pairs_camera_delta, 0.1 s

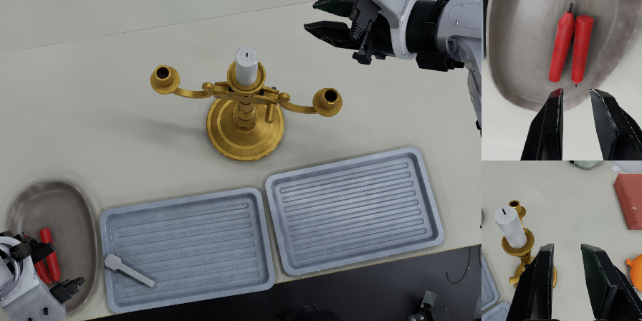R 80 -147 606, -80 -22 56, 40 -89 22, 22. L -276 116 754, -11 1 99, -83 54 -9, 21. Camera 822, 0 -23 -97

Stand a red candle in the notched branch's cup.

R: rotation rx=-0.1 ry=+0.1 rz=+0.0 grip=+1 | L: position x=-7 y=+4 z=+1 rotation rx=-0.1 ry=-1.9 rz=+0.5 grip=+1
